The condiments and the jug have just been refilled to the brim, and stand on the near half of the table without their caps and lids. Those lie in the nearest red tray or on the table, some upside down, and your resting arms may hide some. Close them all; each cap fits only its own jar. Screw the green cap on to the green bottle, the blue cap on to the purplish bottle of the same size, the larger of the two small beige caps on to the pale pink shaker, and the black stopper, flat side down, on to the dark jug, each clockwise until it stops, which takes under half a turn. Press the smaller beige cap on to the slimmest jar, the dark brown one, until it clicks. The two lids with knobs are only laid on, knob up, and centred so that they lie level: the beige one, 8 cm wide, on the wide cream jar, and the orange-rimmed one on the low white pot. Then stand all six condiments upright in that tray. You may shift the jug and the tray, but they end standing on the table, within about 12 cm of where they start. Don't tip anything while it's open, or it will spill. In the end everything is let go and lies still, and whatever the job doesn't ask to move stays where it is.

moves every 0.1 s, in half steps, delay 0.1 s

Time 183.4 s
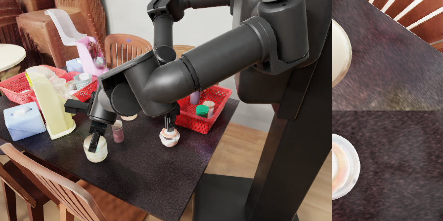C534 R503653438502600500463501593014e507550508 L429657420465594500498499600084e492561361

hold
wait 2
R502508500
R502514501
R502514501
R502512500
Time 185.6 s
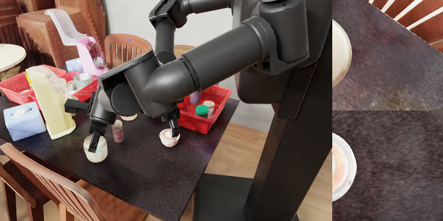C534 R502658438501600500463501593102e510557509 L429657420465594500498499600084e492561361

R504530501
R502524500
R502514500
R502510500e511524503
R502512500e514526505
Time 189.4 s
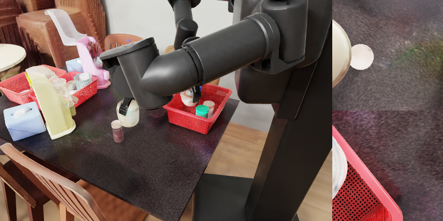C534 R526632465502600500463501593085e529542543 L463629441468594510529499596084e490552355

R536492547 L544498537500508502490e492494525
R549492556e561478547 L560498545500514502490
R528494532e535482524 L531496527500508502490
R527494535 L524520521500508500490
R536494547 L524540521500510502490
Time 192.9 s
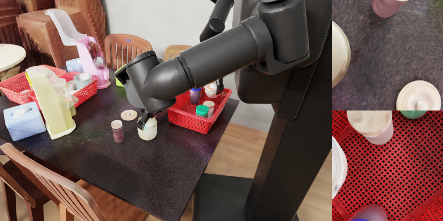C534 R556645501501600499463501593085e580540561 L477657452470594517548499588096e492564367

hold
R500522500 L508480492
R500544500 L513458485
R506556499 L508452467
R508558500 L502456448
R508550500 L501466446
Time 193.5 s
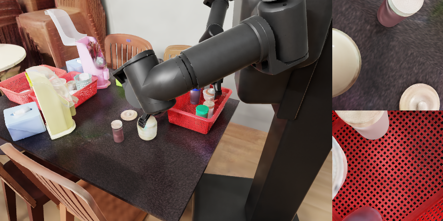C534 R555656501500600500463500593085e571542561 L479649445470594517548499588096e492560359

R508538500 L501470446
R506530499 L501470438
R504526499 L499472436
R504522499 L500470440
R502518500 L501470438
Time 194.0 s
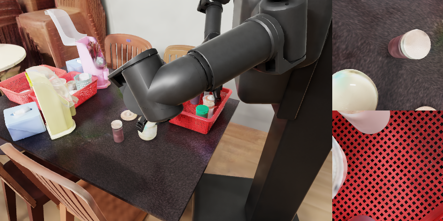C534 R556663501501600500463500593085e563546559 L479642430470594517548500588096e495554343

R501516498 L500470440
R500510498500500498514 L499470438
R501504498500500498512 L499470438
R500500498500500500509 L498472443
L500482467
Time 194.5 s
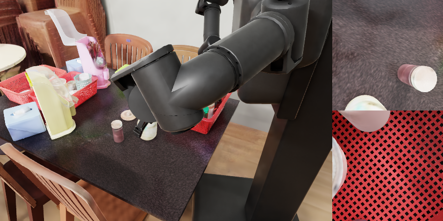C534 R556665501501600500463501593095e561547558 L479636415470594517548500588096e501547330

L500486473
L504486472
L499486471
L501488479
L500490484
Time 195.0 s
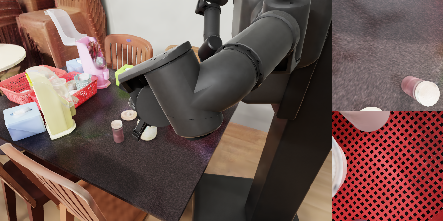C534 R556665501501600500463500593096e561547558 L479632407470594517548500588096e507544323

L501492487
L502494489
L502494489
L502494491
L502494491
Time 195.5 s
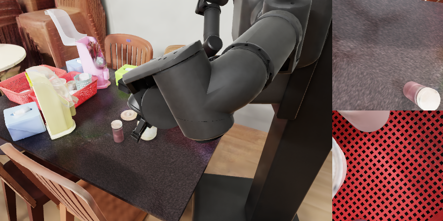C534 R556665501501600500463500593096e561547558 L479630403470594517548500588096e510542320

L502494493
L501496496
hold
hold
hold
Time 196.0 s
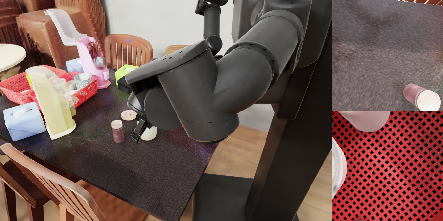C534 R556665501501600500463500593096e563546559 L479630402470594517548500588096e511542319

R500474500
R500448500
R496420501500494500500
R494404499500488502500
R460426495499484504500
R432454492499480504500
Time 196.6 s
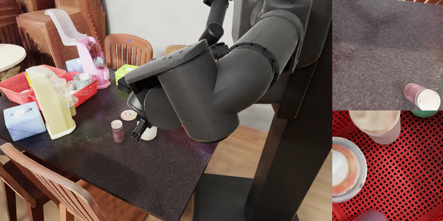C534 R556648500503600500455501590096e570540561 L479630402470594517548499588096e511542319

R427468495501480504500
R427484495501482504500
R422498494501484504500
R420502495500484502500
R446500499500490502500
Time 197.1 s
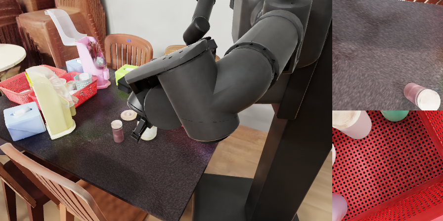C534 R539644498502600500441501581096e556537558 L479630402470594517548499588096e511542319

R444500499500490502500
R437502495500486500500
R416500494501484504500
R448500496500490502500
R446500497502490501500e455484476
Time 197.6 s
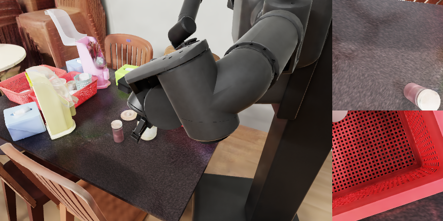C534 R524645496501600500433501574096e542534553 L479630402470594517548499588096e511542319

R435502495502486500500e443482469
R419500495500484502500
R446498499500490502500
R446498499500490502500
R435502495500486502500
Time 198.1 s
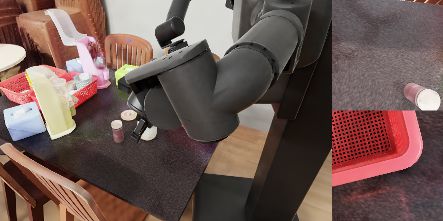C534 R511645495503600500425502566096e531532546 L479630402470594517548499588096e511542319

R416500494501484504500
R448498496502490501500
R446498497502490501500
R437500495500486500500
R420498493500484502500
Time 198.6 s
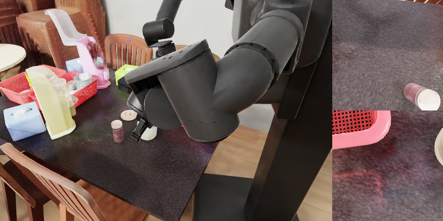C534 R497646493502600501418502557096e523530540 L479630402470594517548499588096e511542319

R448498498500492502500
R446498497500492502500
R435502495500486502500
R422500492500484502500
R452500497502492500500
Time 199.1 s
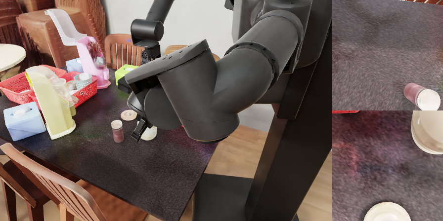C534 R480646491502600500411502546096e516529531 L479630402470594517548499588096e511542319

R448500498502492501500
R437502495500486502500
R424502494500484502500
R454502499502492500500
R455516501502490501500
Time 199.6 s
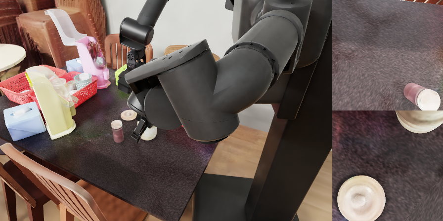C534 R466646489501600501407501536096e510530522 L479630402470594517548499588096e511542319

R446530499500482500500
R442534498500482500500
R463522501502490500500
R482528502502492500500
R488534503500490500500
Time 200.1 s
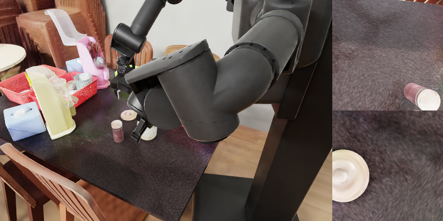C534 R455653488501600501403501524096e507536514 L479630402470594517548499588096e511542319

R493536504500492500500
R495528503500494500500
R494522501502494500500
R495516503
R496514501500496500500e505520505
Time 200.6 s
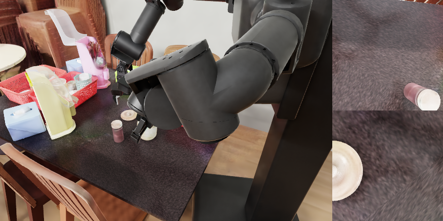C534 R454660488501600501402501518096e506541511 L479630402470594517548499588096e511542319

R497512503e506520509
R499512502498500500500
R495510503500498500500
R495510503
R496506501
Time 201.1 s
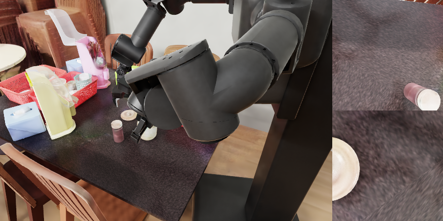C534 R453663488501600501401501515096e507545511 L479630402470594517548499588096e511542319

hold
hold
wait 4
R500518502
R500532502
R502536501
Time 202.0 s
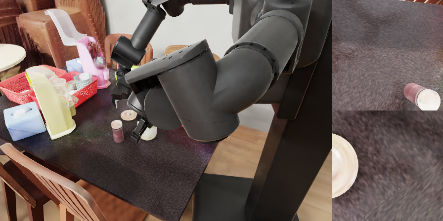C534 R453666488501600501401501515096e507547510 L479630402470594517548499588096e511542319

R502522501
R502518501
R500518500
R500518500e507524502
R500514500e508522506
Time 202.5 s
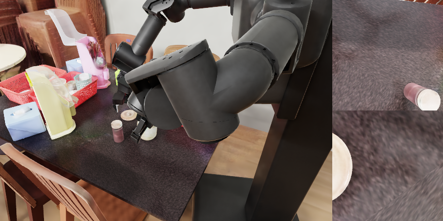C534 R453671488501600502401501514096e507552508 L479630402470594517548499588096e511542319

R502512500
R500512502
R500512500
R501508498
R500504498500498500472
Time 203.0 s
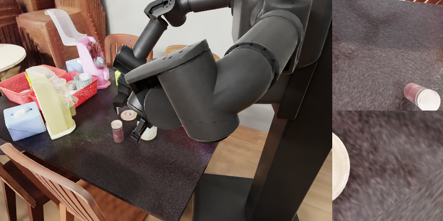C534 R453674488501600502401501515096e509556508 L479630402470594517548499588096e511542319

R498502499500498502472
R500500498500500500479
R502502500500500500487e504506507
R502502500500500500487e504506507
R504502499498502500487
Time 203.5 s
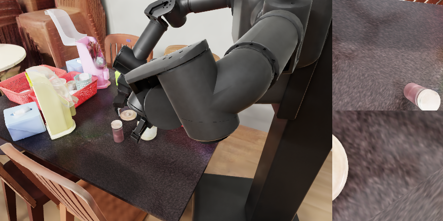C534 R453674488500600502401500514081e509557508 L479630402470594517548499588096e511542319

hold
hold
hold
hold
R502474500500502498490
R502446500500504498490
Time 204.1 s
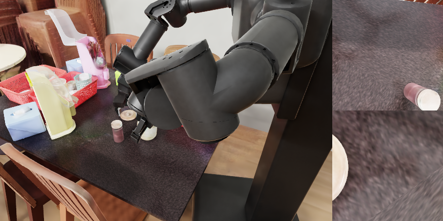C534 R453674488501600501401501514081e509556509 L479630402470594517548499588096e511542319

R504420485500518502490
R514414464501532504490
R529420435499536502490
R537428423497536503490
R541434416496536501490
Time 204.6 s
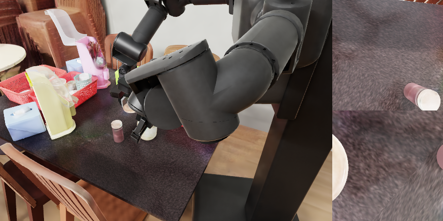C534 R461655479501600502409500542081e508547514 L479630402470594517548499588096e511542319

R541436416496536501490
R543436415496536501490
R544436419496536501490
R533454434498532500490
R523470451498528500490
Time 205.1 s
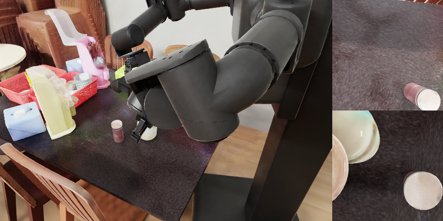C534 R474641459502600501428500569081e509549514 L479630402470594517548499588096e511542319

R516480463499522502490e498490500
R509486479499514502490e497486503
R501504494501510504490
R499516496500512502490
R503518495500512500490
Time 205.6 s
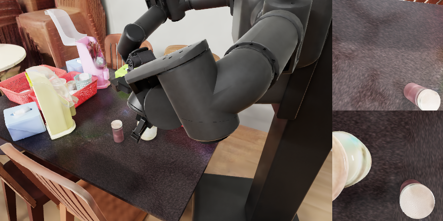C534 R477639453501600501438500579081e509550513 L479630402470594517548499588096e511542319

R499514496500510502490
R499512496499506502490
R499510496498506500490
R498510499500506500490
R498510499500506502490
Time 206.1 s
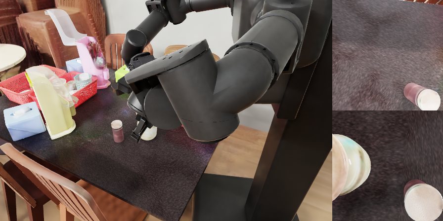C534 R478643453502600501445500584081e509553513 L479630402470594517548499588096e511542319

R499508496499506502490
R500504498
R494500501
R494498499
R494498499
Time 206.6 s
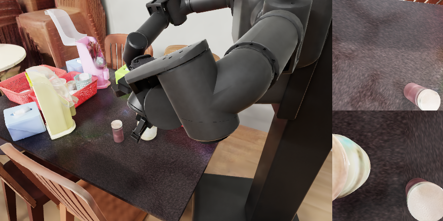C534 R479645452502600501447500585081e510554513 L479630402470594517548499588096e511542319

R494498499
R494496499
R496496501
R496498501
hold
hold
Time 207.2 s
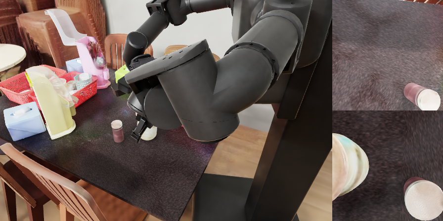C534 R478645452501600500447500585081e510554513 L479630402470594517548499588096e511542319

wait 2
R502512500
R504520499
R506520501
R506518501
R504516501
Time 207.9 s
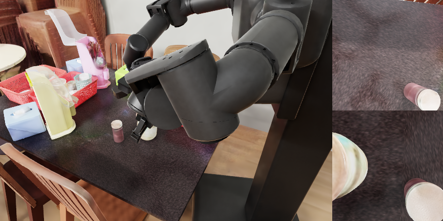C534 R478648452501600500447500585081e510556513 L479630402470594517548499588096e511542319

R504514501
R502512500
R502514500
R504514501
R504508501
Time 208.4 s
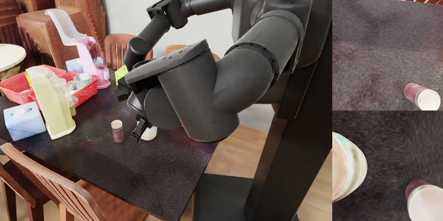C534 R479651452501600500447500585081e511557512 L479630402470594517548499588096e511542319

hold
hold
hold
R500506500
R500508500
R500510500
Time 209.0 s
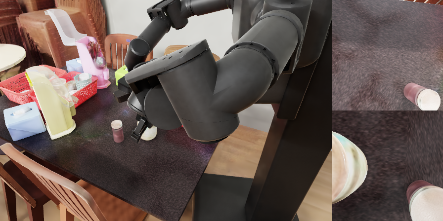C534 R479652452501600500447500585081e511558512 L479630402470594517548499588096e511542319

R500512502
R500508502
hold
hold
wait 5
R502502501502500500521
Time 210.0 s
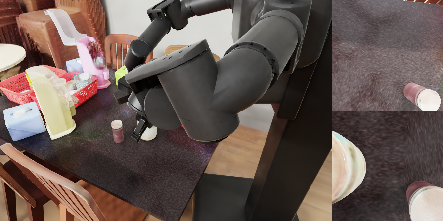C534 R479653452501600500447501585081e511558512 L479630402470594517548499588096e511542319

R502502501502500500521
R502502500500500498517
R500500498500500500505
R498508499
R498514499
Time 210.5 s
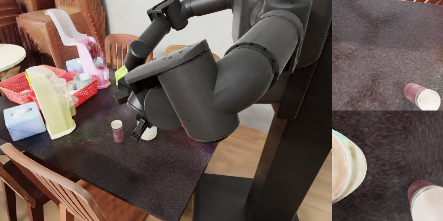C534 R479654452501600501447500585101e511559511 L479630402470594517548499588096e511542319

R500516500
R500510500
R500510498
R498512499
R498512500
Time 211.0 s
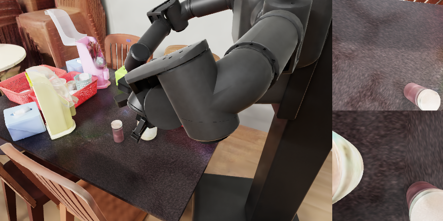C534 R479657452501600501447500585101e511560510 L479630402470594517548499588096e511542319

R498512500
R498508500
R500504500500500500470
R500502500500500500470
R500502500500500500478
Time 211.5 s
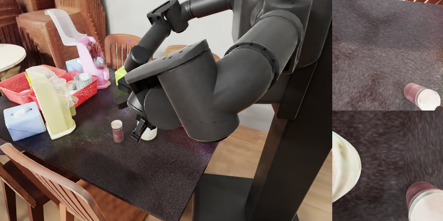C534 R479658452501600501447500585084e511561509 L479630402470594517548499588096e511542319

R500502500500500500488
R500502500500500500488
R500502500500500500488
R500476500
R500452500
R496418499498504500490
R491398498498510500490
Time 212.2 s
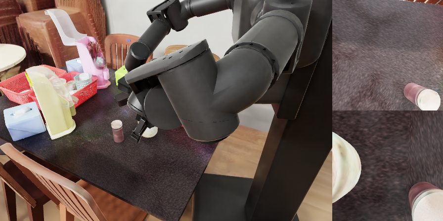C534 R480653452502600501448500585084e511558512 L479630402470594517548499588096e511542319

R499392504499514502490
R511392512499514502490
R533428525499512502490
R545460532499510502490e528468563
R556478536500508500490e531472558
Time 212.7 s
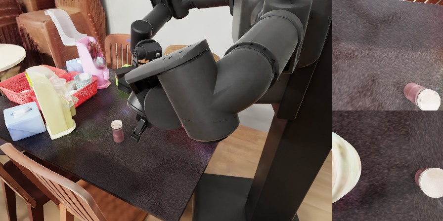C534 R484631455501600500458500591084e514549524 L479630402470594517548499588096e511542319

R555484538500508500490
R559492539500508500490
R561498541500508500490
R563500538500508500490
R561498541500508500490e545482549
